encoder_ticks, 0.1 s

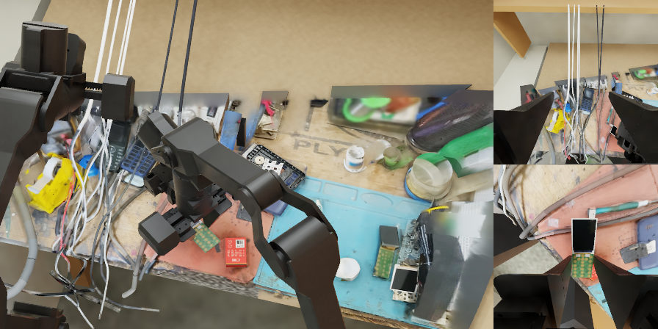R joints 47 116 88 -63 0 -4, 257 48 55, 0 0 -100, 78 -62 0, 31. L joints 0 70 73 -45 0 -1, 349 230 281, 75 1 -66, 1 -100 1, 86. Camera -366 -146 1219, 55 10 -83, 18 -98 0
2588,3366,3053,1337,2049,1999,31,2052,2840,2880,1538,2045,2038,86

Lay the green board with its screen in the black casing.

2550,3363,3057,1327,2055,1953,25,2052,2840,2880,1538,2045,2038,86
